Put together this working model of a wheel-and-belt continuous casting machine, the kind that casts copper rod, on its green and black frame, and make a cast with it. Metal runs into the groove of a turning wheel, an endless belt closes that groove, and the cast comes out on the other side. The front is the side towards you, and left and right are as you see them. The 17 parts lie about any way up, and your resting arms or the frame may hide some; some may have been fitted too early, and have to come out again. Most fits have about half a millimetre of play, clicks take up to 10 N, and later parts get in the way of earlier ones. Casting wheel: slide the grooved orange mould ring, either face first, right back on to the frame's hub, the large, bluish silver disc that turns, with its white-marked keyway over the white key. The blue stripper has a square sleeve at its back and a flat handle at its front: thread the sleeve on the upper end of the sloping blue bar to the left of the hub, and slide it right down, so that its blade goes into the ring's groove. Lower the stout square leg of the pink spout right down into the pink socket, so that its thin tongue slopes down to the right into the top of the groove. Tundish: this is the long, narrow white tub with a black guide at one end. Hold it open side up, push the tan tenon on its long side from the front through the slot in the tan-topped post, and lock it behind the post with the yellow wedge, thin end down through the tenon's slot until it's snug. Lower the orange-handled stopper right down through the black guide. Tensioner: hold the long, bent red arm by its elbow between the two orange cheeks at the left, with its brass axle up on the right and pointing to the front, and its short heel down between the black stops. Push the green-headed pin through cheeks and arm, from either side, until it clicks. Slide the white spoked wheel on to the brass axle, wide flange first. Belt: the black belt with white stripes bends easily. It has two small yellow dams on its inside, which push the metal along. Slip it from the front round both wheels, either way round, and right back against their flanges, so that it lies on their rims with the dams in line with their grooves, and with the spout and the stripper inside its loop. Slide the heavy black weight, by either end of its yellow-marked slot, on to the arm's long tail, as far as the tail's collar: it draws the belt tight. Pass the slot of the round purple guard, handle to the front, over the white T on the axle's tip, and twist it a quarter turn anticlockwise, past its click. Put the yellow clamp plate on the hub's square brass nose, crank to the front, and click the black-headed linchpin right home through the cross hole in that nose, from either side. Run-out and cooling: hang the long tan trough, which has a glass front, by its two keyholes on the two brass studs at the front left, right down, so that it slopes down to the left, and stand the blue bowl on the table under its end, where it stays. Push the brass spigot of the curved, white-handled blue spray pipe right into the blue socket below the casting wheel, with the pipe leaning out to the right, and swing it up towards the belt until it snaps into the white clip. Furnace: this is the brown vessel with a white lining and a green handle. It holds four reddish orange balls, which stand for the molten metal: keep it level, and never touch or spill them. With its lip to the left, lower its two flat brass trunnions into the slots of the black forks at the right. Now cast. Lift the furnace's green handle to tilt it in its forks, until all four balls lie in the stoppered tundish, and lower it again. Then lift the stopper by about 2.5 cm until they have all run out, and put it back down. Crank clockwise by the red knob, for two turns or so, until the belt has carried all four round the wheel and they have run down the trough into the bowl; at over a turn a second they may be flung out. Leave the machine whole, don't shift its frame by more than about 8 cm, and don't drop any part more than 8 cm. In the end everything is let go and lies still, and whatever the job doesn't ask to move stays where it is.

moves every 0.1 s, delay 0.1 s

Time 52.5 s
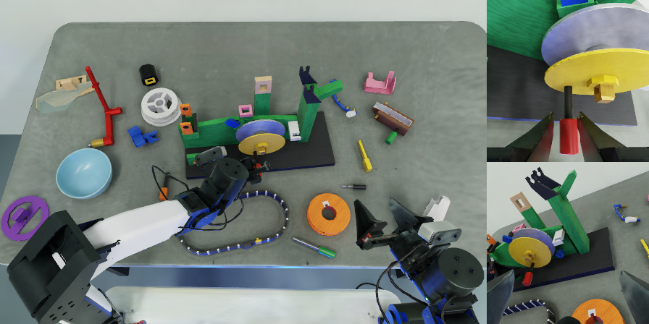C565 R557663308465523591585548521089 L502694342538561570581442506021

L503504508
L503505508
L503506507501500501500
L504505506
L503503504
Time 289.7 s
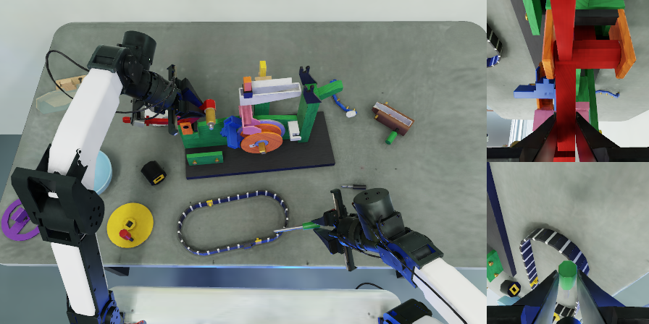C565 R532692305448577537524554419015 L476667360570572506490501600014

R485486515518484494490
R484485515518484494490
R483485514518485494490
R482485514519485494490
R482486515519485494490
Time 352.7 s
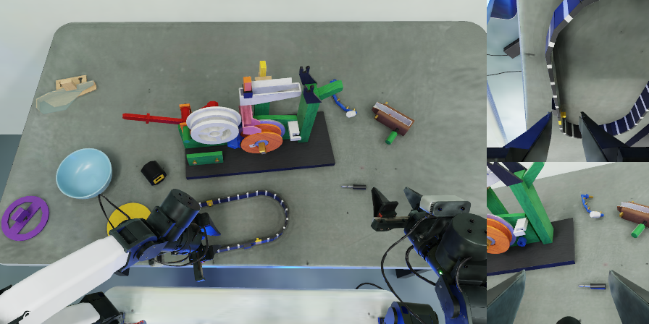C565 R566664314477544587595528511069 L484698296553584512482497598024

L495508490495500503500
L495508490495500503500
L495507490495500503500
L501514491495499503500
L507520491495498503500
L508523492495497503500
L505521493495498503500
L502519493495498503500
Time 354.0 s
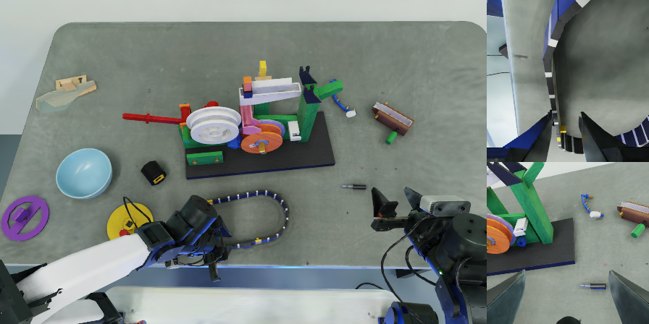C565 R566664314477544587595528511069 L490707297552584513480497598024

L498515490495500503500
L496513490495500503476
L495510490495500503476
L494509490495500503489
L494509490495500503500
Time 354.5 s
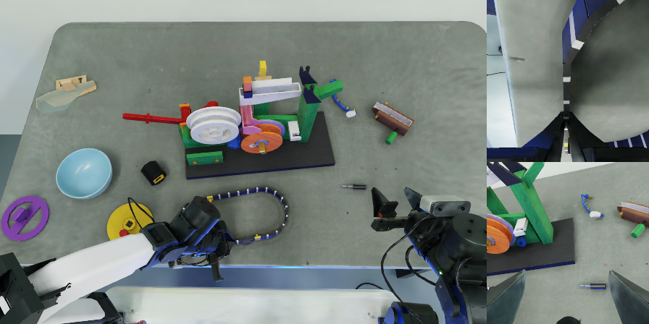C565 R566664313477544587595528511069 L491708298553584513480497598003

L494509489495500503500
L493509489495500503500
L493509489495500503497
L493509489495500504497
L493509489495500504497
L493510489495500504497
L493510489495500504497
L493509489495500503497
L493509489494500503497
L494509489494500503497
L493509489495500504514
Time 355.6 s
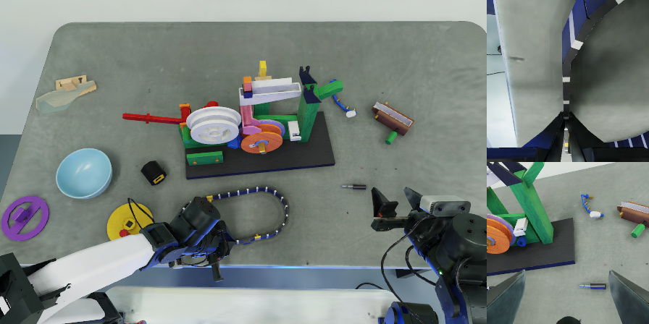C565 R566664313477544587595528511069 L491708298553584514480497598003

L493510489495500504512
L493510489494500504509
L493509489494500503500
L493509489495500503500
L494508490495500503500
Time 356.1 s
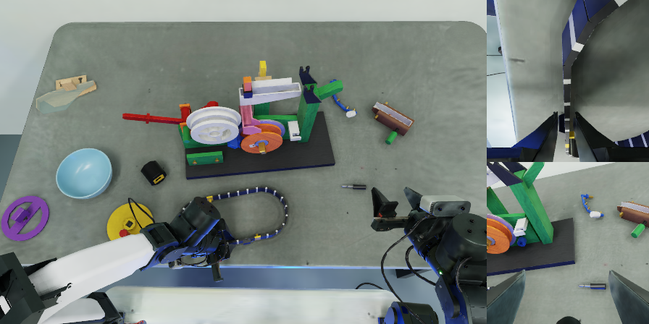C565 R566664313477544587595528511069 L491708297553584513480497598014

L494508490495500503500
L494508490495500503500
L494508490495499503500
L494508490495499503500
L494507491496500503500
L495507492496500503500
L495507492496500503500
L494509492496500502500
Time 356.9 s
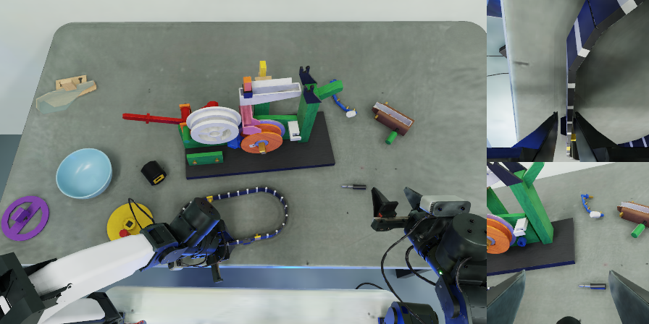C565 R566664313477544587595528511069 L491709297552585513479498598014

L492511491496501502500
L493510492497501502500
L494509492497501502500
L494509493497500502500
L494509492497500502485
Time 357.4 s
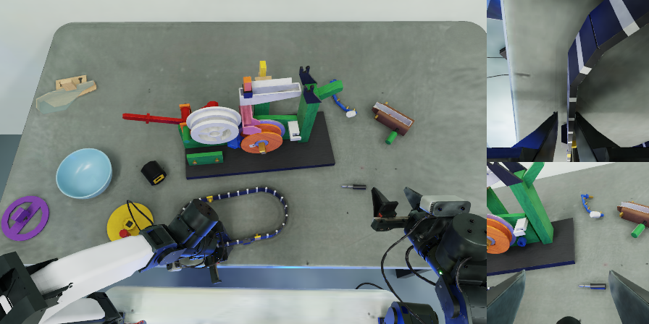C565 R566664313477544587595528511069 L489711296552585513479498598014

L495507493497501502485
L496506493497501502500
L496506493497501502500
L496506493497500502500
L496506493497500502500
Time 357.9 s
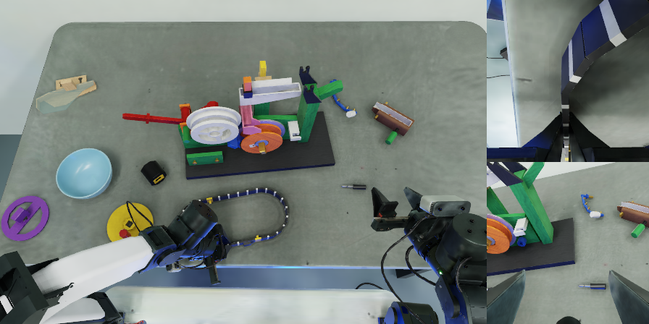C565 R566664313477544587595528511069 L489711296552585512479498598003

L495506494497500502497
L495506494496500502497
L496506493496500502497
L496506493497500502497
L495506493497500502497
L495506493497500502497
L496506493497500502497
L496506493497500502497
L495497493497500502497
L495488493497500502497
L497483498501503505497
L498484503505505507497
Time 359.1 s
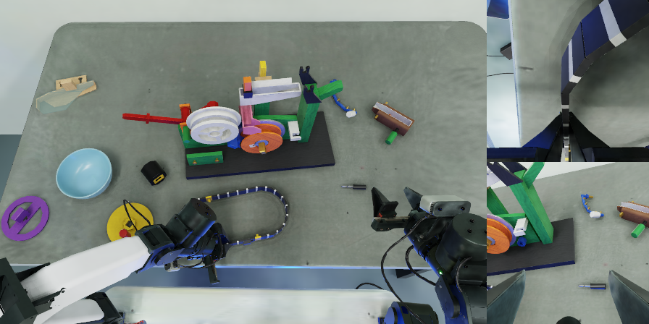C565 R566664313477544587595528511069 L490706297552584513480497598003

L498483506510508510497
L498481508514509512497
L498480509516510513497
L497481509516510513497
L497481509516510514497
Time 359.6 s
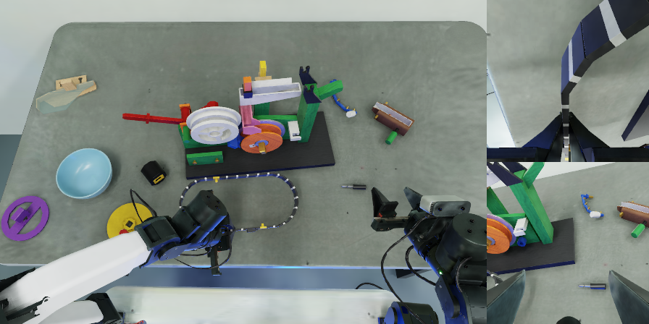C565 R566664313477544587595528511069 L491695303544585528495471596003

L497480510516510514497
L497478509516509514497
L496478509516509515497
L496478509516509515497
L496479510516510515497
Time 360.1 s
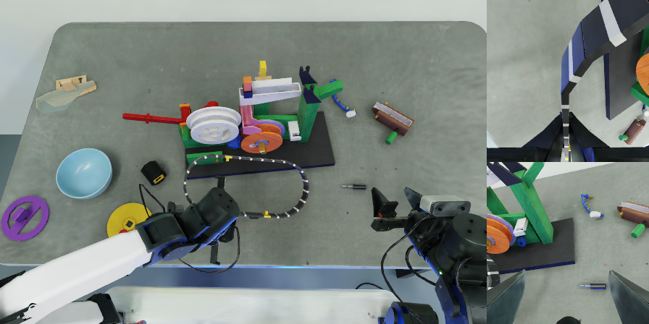C565 R566664313477544587595528511069 L493682309535581547514446583003

L497486513517510514497
L498492517517511513497
L500503523517512512497
L500512527517513511497
L498517528518512511497
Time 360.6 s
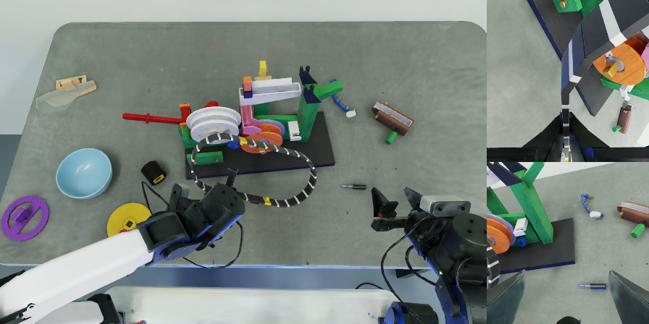C565 R566664313477544587595528511069 L493679319533571562536430562003

L497515528519512511497
L493512527519511511497
L491511525519510512497
L489509522519509513497
L487508520519508513497
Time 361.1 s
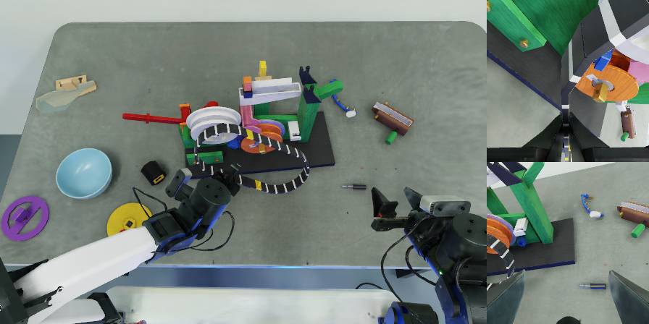C565 R566664313477544587595528511069 L490684332534556576554423533003

L484506518517506513497
L485505516515505512497
L490504510510504509497
L492503506508503508497
L492504505506503507497
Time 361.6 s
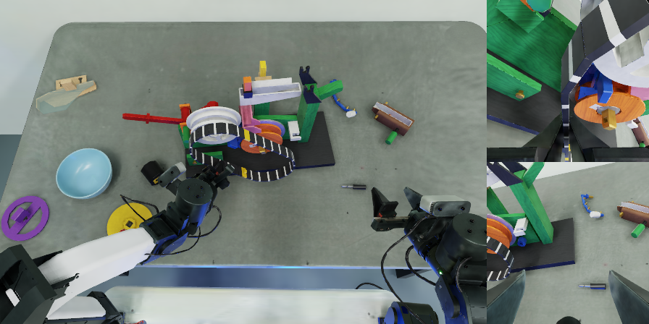C565 R566664313477544587595528511069 L484685339532543585566426512003

L492505504505502507497
L496505502503502505497
L499505502501502503497
L499506503
L500506504
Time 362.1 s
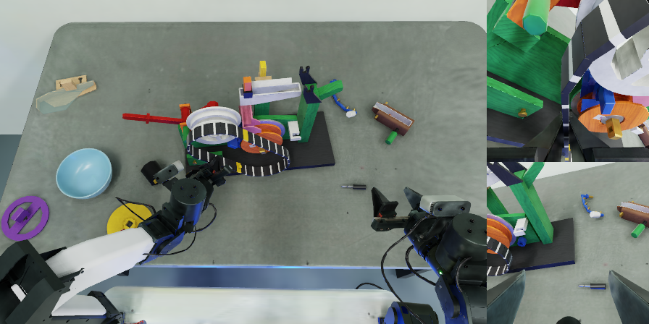C565 R566664313477544587595528511069 L481685342530539587570429507003

L501505505
L501505504
L501505501
L501505499
L501505498
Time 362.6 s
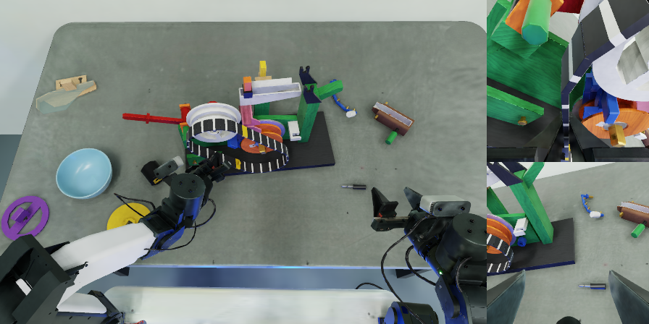C565 R566664313477544587595528511069 L481685344531539587570429507003

L501505498
L501505498
L501505498
L501505498
L501505498
L501504499
L500503499
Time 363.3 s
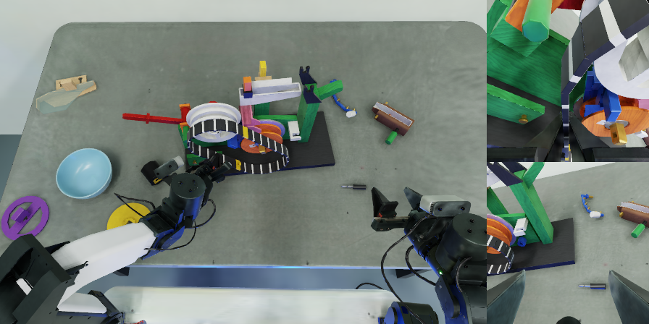C565 R566664313477544587595528511069 L482686343531540586571430507003

L500502499
L500502499
L500502499
L500502499
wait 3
L499495502501498500497
L499489506503497500497
L498488509503496500497
L498489510503497499497
L497493509502497499497
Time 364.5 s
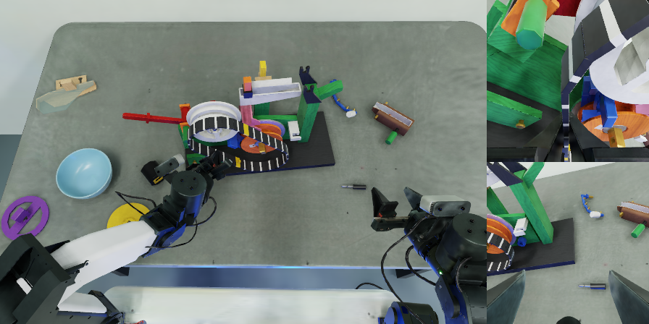C565 R566664313477544587595528511069 L482684345530539587571430507003

L498494506
L498494505
L498495504
L498495504
L497495504
L497495504
L498495504
L498495504
L497495504
L497495504
L498495504
L498495504
L497495504
L497495504
L498495504
L498495504
L497495504
L497495504
L498495503
L498495503
L497495504
L497495504
L498495503
L498495503
L498495504
L498494501500499498498
L499493498499501498498
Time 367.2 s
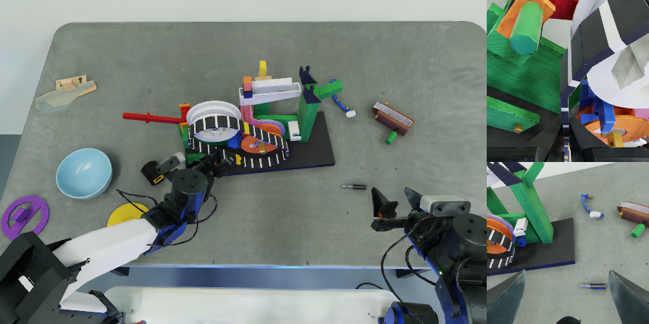C565 R566664313477544587595528511069 L482684346529539587571430507003

L499494501
L499495506
L500496506
L501497503
L501497501
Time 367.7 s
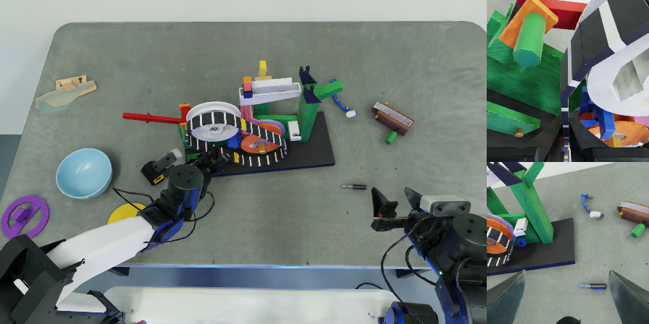C565 R566664313477544587595528511069 L481683347530540587570429508003

L502497501
L502497501
L502497501
L501496501
L502496501
L501497501
L501497501
L501497501
L501497501
L501497501
L501497500
L501498500
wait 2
L501498503
L501498506
L501499506
L500500506
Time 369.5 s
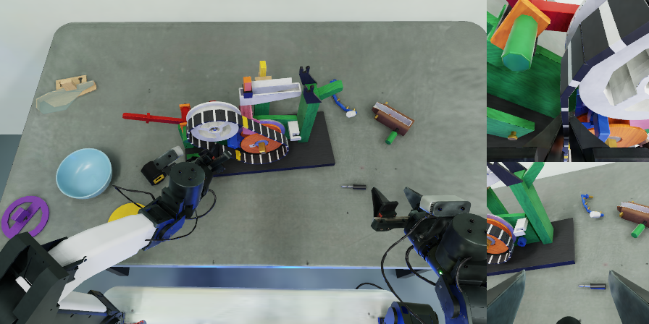C565 R566664313477544587595528511069 L482682348531539587570429507003

L499499507
L499500508
L499500508
L499500508501500500497
L499500507
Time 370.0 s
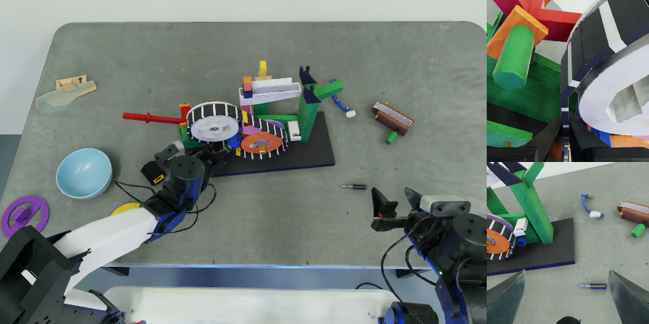C565 R566664313477544587595528511069 L482682352531539587570429507003

L499500508
L498499509
L498498508
L499498505
L500498502
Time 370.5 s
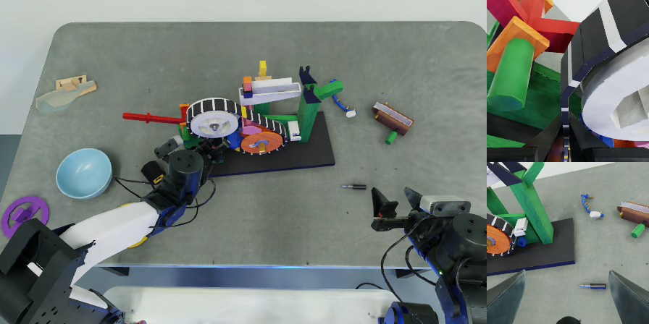C565 R566664313477544587595528511069 L481682354531539587570429507003

L499499502
L499499502
L499498502
L499498501
L499498501
L499499502
L499498502
L499498501
L498498501
L498498501
L499498501
L499499501
L498499501
L498498502
L499498502
L499498501
L498498501
L498499501
L499498501
L499498501
L498498501
L498498502
L499498501
L499498501501500500514
L498499501500500500514
L499499501500500500511
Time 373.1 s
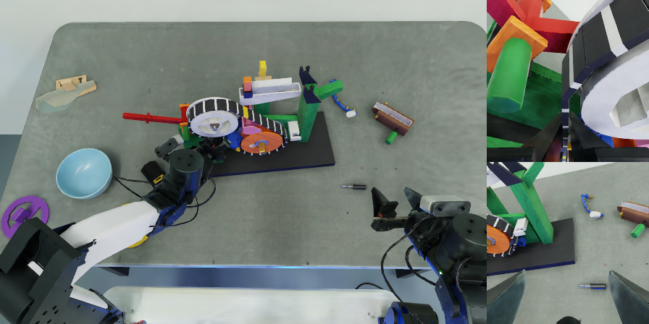C565 R566664313477544587595528511069 L481683354531540586570429507015

L499497502
L496493495
L494490487
L489490479500498501540
L485493475498497503540
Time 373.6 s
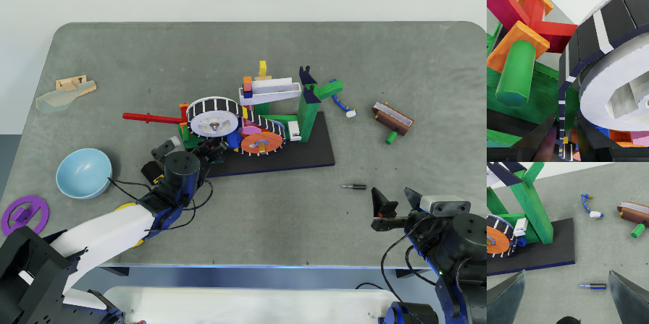C565 R566664313477544587595528511069 L480680350532539586570429507029

L479503480494493508536
L475511486491490512516
L473520487488489516506
L472519487488489517500
L471518486488489517500
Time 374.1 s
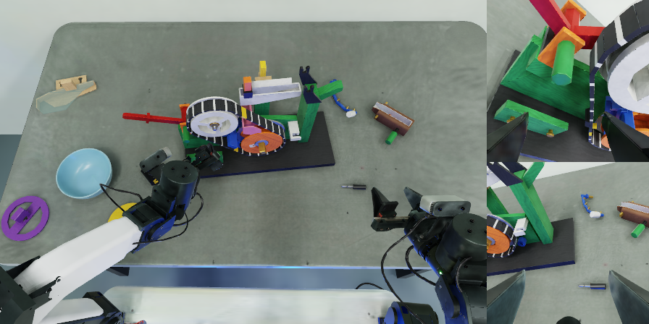C565 R566664313477544587595528511069 L470683343513553584580444523065

L470518486487489517500
L470518486487488516500
L470518486488488516500
L470519484488489517500
L470517485488489517500
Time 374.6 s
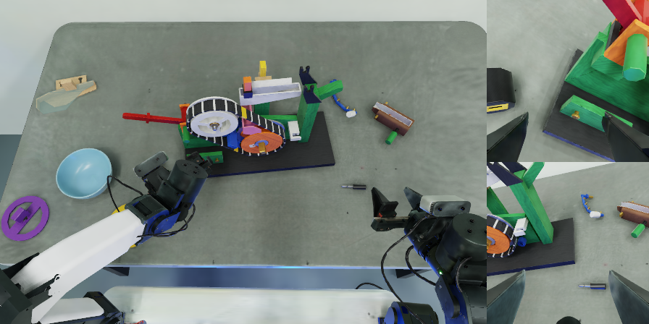C565 R566664313477544587595528511069 L458691338486568572585471544065

L471515485489489517500
L473513487490490515500
L480508490493493511500
L484507495495494508500
L485507498497495507500
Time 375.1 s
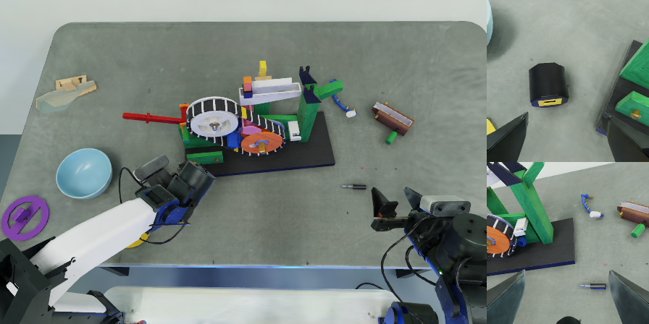C565 R566664313477544587595528511069 L449696333466572560583493555065

L485508499497496506500
L488505499498497505500
L490505500499498504500
L491505502500498503500
L492506503
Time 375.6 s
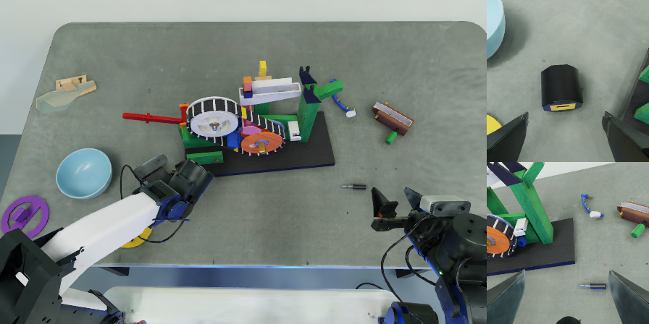C565 R566664313477544587595528511069 L446699334461572557581498558065

L492506503
L493504501
L495503500
L496502498
L496502498
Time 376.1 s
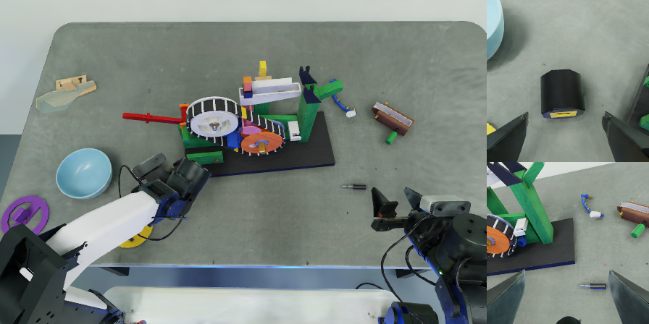C565 R566664313477544587595528511069 L445700336460572557581497559065

L495501498
L496501498
L496501497
L496501497
L496501497
L496502497
L495501498
L495501498
L496501498
L497501497
L496501497
L496501498
L496501498
L496501498
L496501498
L496501498
L496501498
L497501498
L498500499
L498500499
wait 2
L495505504500497501500
L491511509500494501500
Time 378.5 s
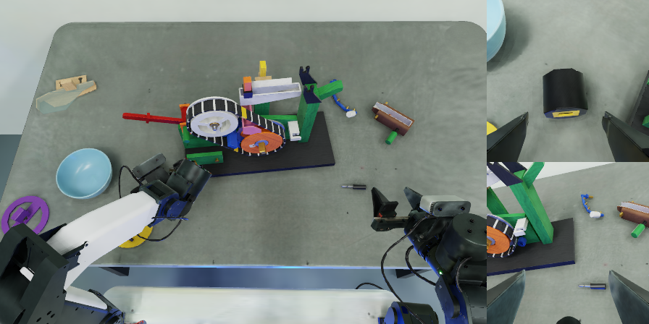C565 R566664313477544587595528511069 L444701335459571556580500559065

L490513513501494501500
L493509513502496500500
L495506512
L496505510
L497504508501499500500
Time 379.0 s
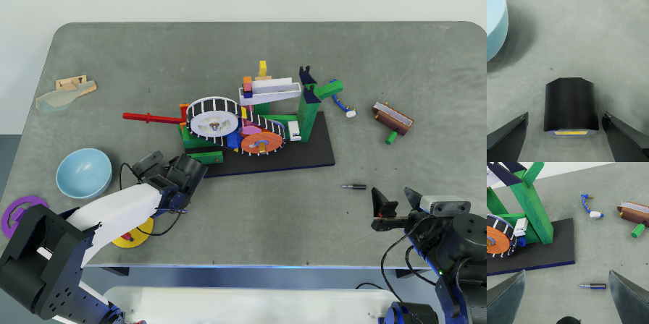C565 R566664313477544587595528511069 L439706340454571554576500565065

L498505506
L498505505
L498504506
L498505506
L499504504500501499460
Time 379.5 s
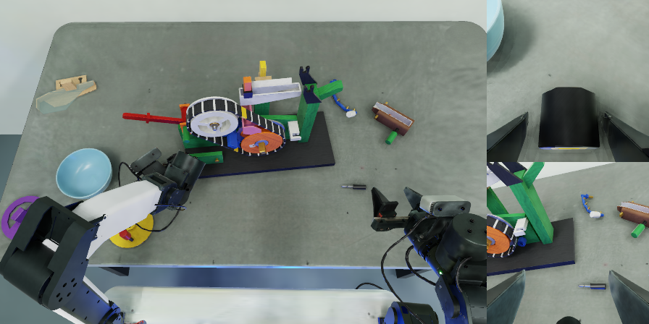C565 R566664313477544587595528511069 L438708342453570554575500566065

L501503501500501499460
L502502500500501499460
L501501499499501499460
L501501500499501500460
L501502499499501499460
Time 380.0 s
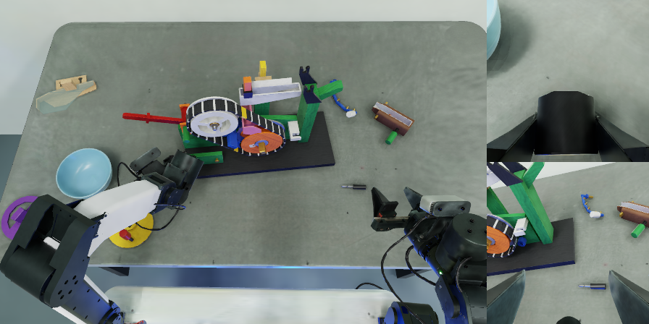C565 R566664313477544587595528511069 L438709343454570554576500565046

hold
L501502499
L501502499
L501502499
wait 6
L500484506504499501490
L498466512510497501490
L492462513505501502490
L487460516503504502490
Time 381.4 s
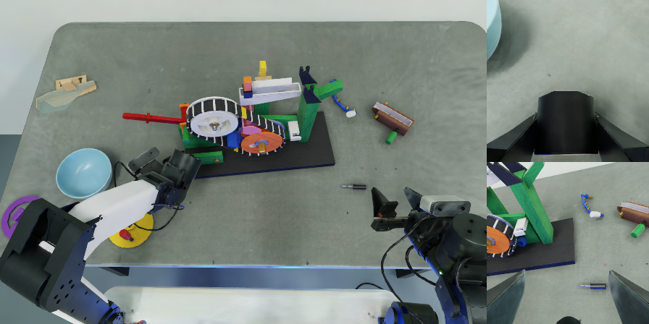C565 R566664313477544587595528511069 L438705343457572554577499563046

L482466515497509502490
L480472511494513502490
L481473511495517501490
L482471512497520501490
L484468514499522501490
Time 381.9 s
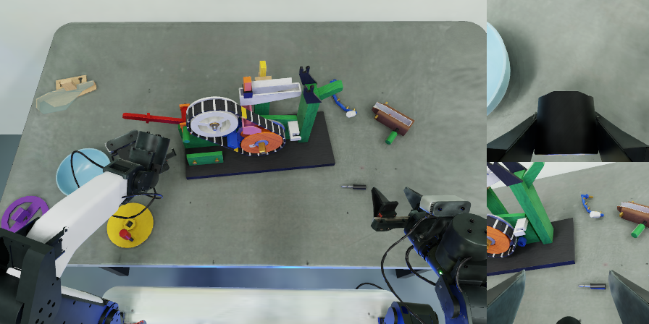C565 R566664313477544587595528511069 L430699344472583549589504545046

L485467514501522501490
L490470514505519502490
L494473514507515502490
L496475515508513502490
L496476516508512502490
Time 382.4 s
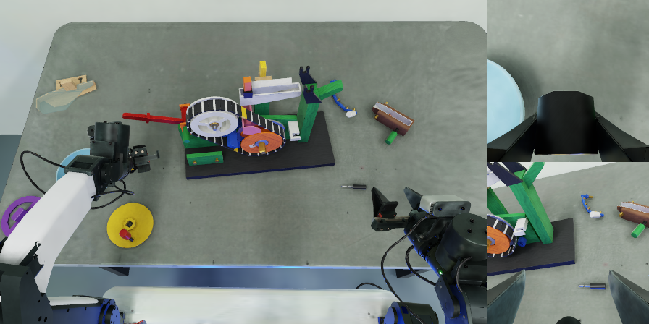C565 R566664313477544587595528511069 L426693344488586550598503518046

L496475517509512503490
L497475518511512503490
L498474520512512502490
L498474521512511502490
L498476520512511503490
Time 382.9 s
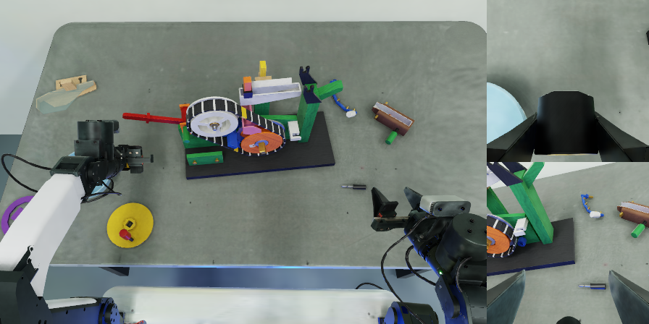C565 R566664313477544587595528511069 L425691346497585553600503500046

L499475520513511504490
L500474521514512504490
L500474521514512503490
L499475520514511503490
L499474519514511504490
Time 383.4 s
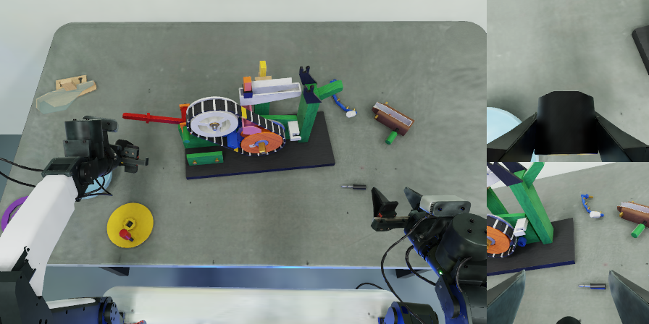C565 R566664313477544587595528511069 L425689348505581558598506484046

L499474519514511504490
L500473519515512504490
L500473519515512504490
L500472519515511505490
L500472519516511505490
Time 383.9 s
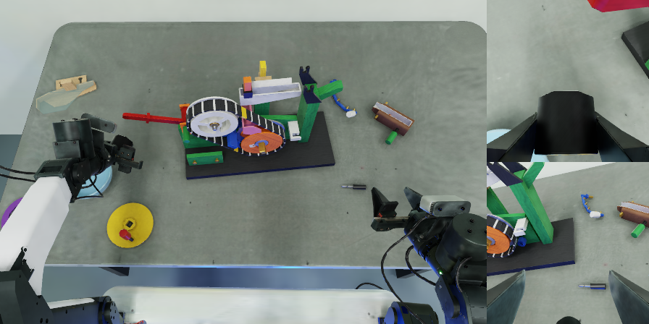C565 R566664313477544587595528511069 L424687350511577563594512469046

L500471518516511505490
L500471517516511505490
L501470517516512505490
L501470517516512505490
L501470516516511505490
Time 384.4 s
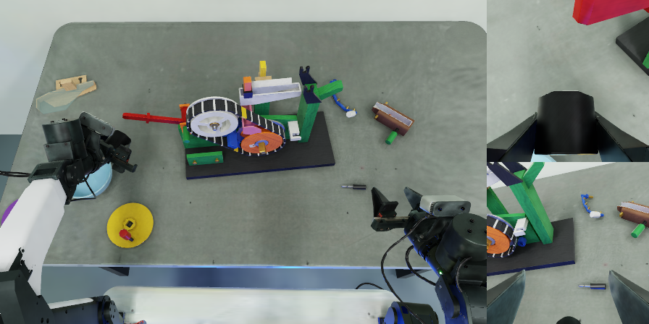C565 R566664313477544587595528511069 L423685352517572567588520456046

L500470516517511505490
L500470515517511505490
L501471514514508504490
L503473513512505502490
L503475512511503501490
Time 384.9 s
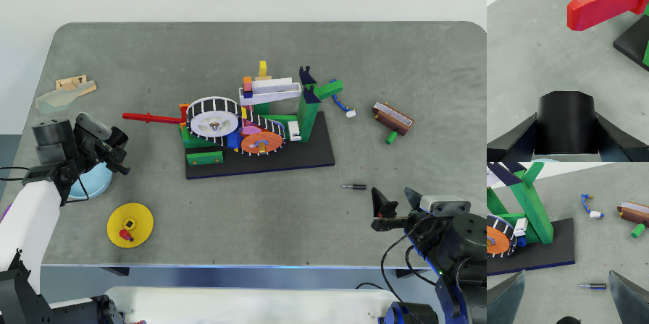C565 R566664313477544587595528511069 L422683353521568570582528449046

L503475513511503501490
L503475513510502501490
L503476512510502500490
L502476512510502500490
L502476512510502500490
L502473513512505502490
L501471514515508504490
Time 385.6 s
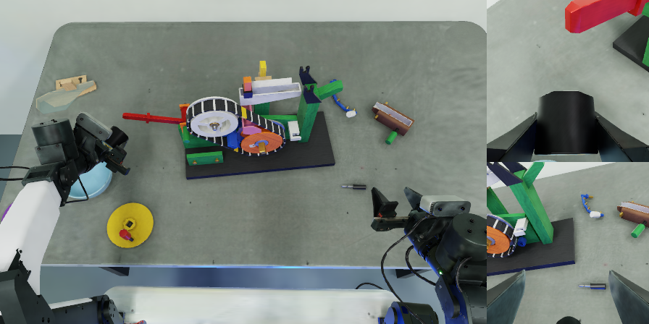C565 R566664313477544587595528511069 L422682353522567571581529448046

L500469514517510506490
L500468514517511506490
L501468512517511506490
L502468512517511506490
L501468512518511507490
